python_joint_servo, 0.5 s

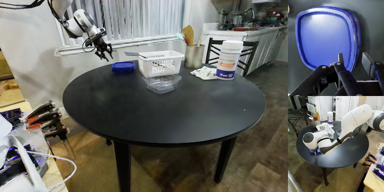R joints 28 57 16 -67 -48 120 14, 680 398 78, 35 -31 -88, -66 59 -47, 38. Camera 137 -560 314, 60 65 -46, 73 -69 -2
arm.servo_j([0.482, 0.992, 0.271, -1.168, -0.841, 2.102, 0.248])
arm.gripper.move(0.038)

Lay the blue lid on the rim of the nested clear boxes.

arm.servo_j([0.487, 1.111, 0.255, -1.083, -0.871, 2.135, 0.255])
